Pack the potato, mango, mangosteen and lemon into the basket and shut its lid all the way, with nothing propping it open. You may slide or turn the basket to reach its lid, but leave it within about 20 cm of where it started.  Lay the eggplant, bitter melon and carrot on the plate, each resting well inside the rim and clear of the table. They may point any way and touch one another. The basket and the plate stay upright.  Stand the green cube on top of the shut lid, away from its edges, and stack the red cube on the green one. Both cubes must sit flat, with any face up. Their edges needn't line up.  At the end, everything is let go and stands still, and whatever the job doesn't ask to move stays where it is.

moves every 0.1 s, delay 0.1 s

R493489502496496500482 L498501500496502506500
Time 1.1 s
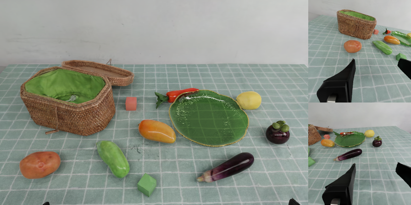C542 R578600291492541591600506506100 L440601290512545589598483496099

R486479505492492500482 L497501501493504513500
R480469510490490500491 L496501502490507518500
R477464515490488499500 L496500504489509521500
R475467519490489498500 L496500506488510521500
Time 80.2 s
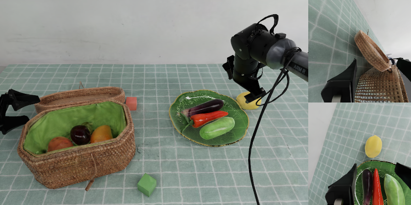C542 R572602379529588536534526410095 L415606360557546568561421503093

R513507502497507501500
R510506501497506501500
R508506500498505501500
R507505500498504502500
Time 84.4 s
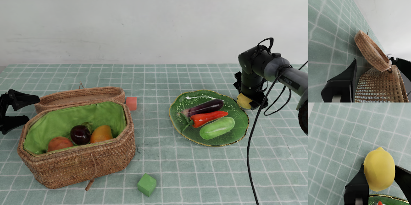C542 R585620386532590528536516408062 L415606360557546568561421503093

R499463500504498501490
R499462499504498502490
R499463498503499502490
R498467498503499502490
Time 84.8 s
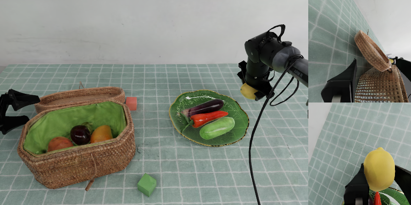C542 R586611387532589533538519410062 L415606360557546568561421503093

R498470498502499502490
R498481498
R498490499
R498497499
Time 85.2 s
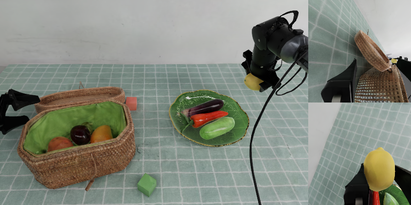C542 R586600386530589535539522411062 L415606360557546568561421503093

R498500499
hold
hold
hold
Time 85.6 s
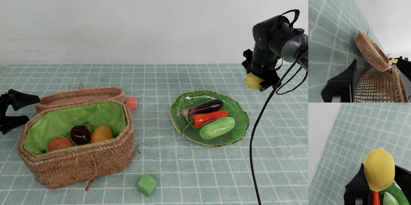C542 R586600386530589535539522410062 L415606360557546568561421503093

hold
hold
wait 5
R488499495500495501490
R475497490501491501490
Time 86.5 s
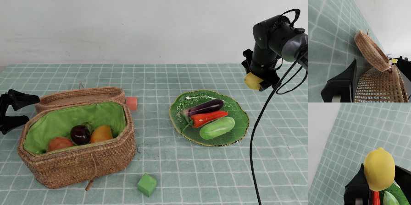C542 R585600386529589535539522411062 L415606360557546568561421503093

R463494488502487502490
R455493489502484502490
R451493488502483502490
R452494488502483502490
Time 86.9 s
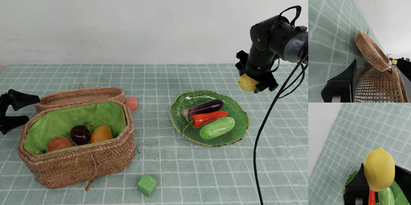C542 R576598381523589538549523416062 L415606360557546568561421503093

R453494487502483502490
R453494487502483502490
R453493486502484503490
R453493486502484503490
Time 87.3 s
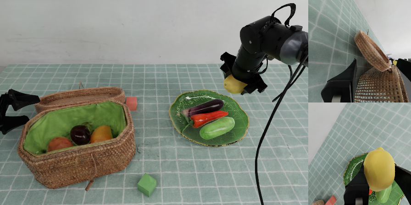C542 R564596377515590542561525425062 L415606360557546568561421503093

R453493486502484503490
R453493486502483502490
R453493486502483502490
R452493485502483502490
